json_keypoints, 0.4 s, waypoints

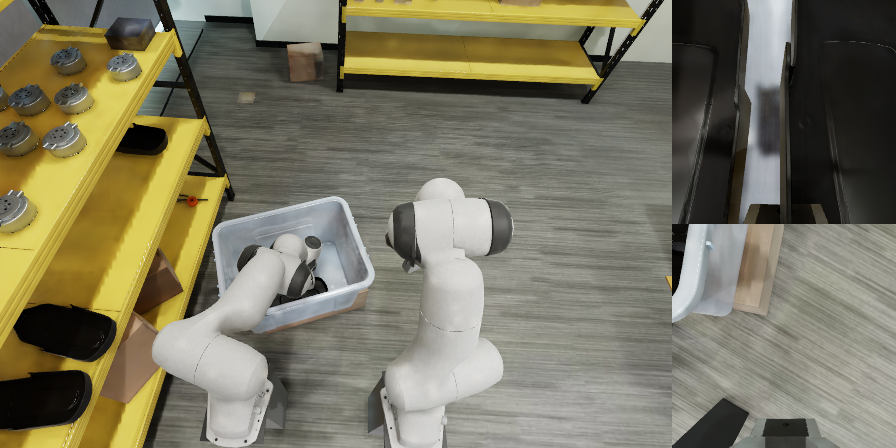R 422 -321 434, 0 0 -100, 51 -86 0, 0. L 539 150 47, -4 22 -98, 93 36 5, 5. Camera -164 -13 1559, 55 1 -84, 5 -100 2
{"right": {"points": [422.8, -320.7, 554.4, 417.4, -312.0, 434.4, 427.5, -329.2, 434.3]}, "left": {"points": [543.0, 124.5, 164.1, 550.5, 154.9, 47.6, 527.0, 145.8, 46.5]}}

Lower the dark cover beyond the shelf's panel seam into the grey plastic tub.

{"right": {"points": [422.7, -320.6, 554.6, 417.2, -311.7, 434.6, 427.6, -329.3, 434.5]}, "left": {"points": [545.4, 122.7, 168.2, 551.0, 152.0, 51.5, 532.4, 144.8, 50.5]}}
